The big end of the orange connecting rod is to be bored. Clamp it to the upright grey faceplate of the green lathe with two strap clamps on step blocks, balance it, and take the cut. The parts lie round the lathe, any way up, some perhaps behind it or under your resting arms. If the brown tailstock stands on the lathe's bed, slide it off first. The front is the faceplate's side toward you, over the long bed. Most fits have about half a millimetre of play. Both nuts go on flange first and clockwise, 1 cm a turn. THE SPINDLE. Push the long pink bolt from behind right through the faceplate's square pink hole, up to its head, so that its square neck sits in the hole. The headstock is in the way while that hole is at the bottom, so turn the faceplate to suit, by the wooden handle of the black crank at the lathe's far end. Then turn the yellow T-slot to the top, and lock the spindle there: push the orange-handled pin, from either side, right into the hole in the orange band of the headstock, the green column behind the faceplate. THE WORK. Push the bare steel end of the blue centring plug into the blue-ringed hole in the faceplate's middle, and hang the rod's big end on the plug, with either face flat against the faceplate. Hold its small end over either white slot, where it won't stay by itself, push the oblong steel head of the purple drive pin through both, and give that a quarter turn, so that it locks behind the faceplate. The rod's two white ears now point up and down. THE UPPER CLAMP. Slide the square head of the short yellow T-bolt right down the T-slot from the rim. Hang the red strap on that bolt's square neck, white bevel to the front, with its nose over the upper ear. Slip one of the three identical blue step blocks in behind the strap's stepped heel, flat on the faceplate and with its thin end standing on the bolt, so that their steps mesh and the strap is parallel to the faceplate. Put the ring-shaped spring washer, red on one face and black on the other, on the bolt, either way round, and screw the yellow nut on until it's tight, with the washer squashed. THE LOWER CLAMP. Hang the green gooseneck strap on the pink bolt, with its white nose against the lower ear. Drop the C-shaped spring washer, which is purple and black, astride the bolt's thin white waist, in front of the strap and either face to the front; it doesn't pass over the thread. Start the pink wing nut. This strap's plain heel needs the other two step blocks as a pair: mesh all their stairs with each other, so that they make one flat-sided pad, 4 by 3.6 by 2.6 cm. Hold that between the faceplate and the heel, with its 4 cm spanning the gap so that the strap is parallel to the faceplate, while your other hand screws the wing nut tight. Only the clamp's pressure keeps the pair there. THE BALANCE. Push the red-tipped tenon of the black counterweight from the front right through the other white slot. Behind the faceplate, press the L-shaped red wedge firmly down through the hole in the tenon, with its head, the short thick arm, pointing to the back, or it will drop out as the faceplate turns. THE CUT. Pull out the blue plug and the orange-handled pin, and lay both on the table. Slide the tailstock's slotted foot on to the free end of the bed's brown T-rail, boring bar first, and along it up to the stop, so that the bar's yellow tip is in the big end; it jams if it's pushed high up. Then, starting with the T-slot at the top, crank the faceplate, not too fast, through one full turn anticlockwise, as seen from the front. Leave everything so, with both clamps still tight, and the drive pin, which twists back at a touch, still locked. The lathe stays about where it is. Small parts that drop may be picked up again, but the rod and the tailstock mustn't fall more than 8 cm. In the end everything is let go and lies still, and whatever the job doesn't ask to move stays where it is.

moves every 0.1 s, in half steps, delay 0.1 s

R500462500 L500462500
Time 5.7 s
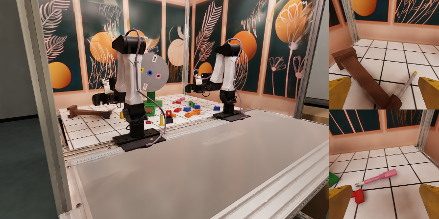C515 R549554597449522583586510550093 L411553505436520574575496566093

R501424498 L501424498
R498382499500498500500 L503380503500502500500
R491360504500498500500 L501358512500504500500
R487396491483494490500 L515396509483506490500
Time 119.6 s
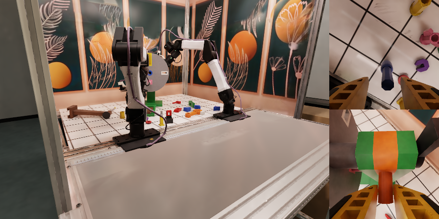C515 R486520587430571497499503600020 L459558472476597508540502592042

R468486490505492511500 L501518504
R468486490505492511500 L501514504
R468486490505492511500 L502514501
R468486490503492512500 L502514500
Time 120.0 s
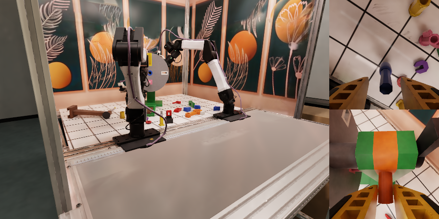C515 R486520587430571497499503600020 L459559473476597509540501592042

R468486490505492511500 L502514500
R468486490505492511500 L502512500
R468486490505492511500 L502508501
R468486490505492511500 L502504501
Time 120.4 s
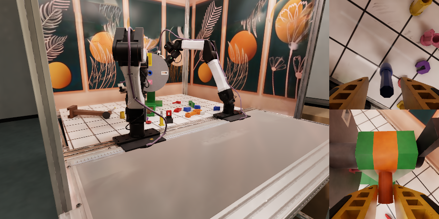C515 R486520587430571497499503600020 L459560473476597509541501591042

R468486490505492511500 L502504500
R468486490505492511500
R468486490505492511500
R468486490505492511500
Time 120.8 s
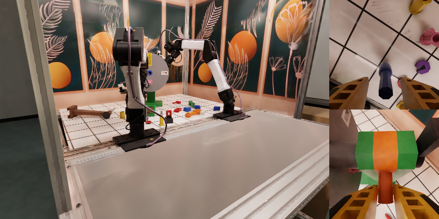C515 R486520587430571497499503600020 L459560473477597509541501591042

R469486491505492511500
R468486490505492511500 L500500500500498500465
R468486490505492511500 L500500500500498500465
R468486490505492511500 L500500500500498500483
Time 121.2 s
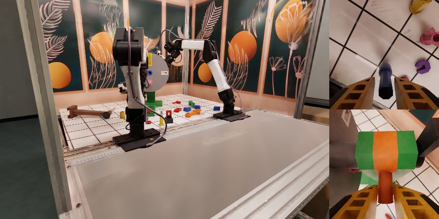C515 R486520587430571497499503600020 L459561473477597509541501591020

R468486490505492511500 L500500500500498500492
R468486490505492511500 L500500500500500500492
R468486490505492511500 L500500500500500500492
R468486490505492511500
R468486490505492511500
R468486490505492511500
R468486490505492511500
R468486490505492511500
R468486490505492511500
R468486490505492511500
R468486490505492511500
R480490495502494508500 L503470503
R489496499503498503500 L506440507504500499490
R489496499503496503527 L507418529516498498490
R489496497501496504527 L511408543526494495490
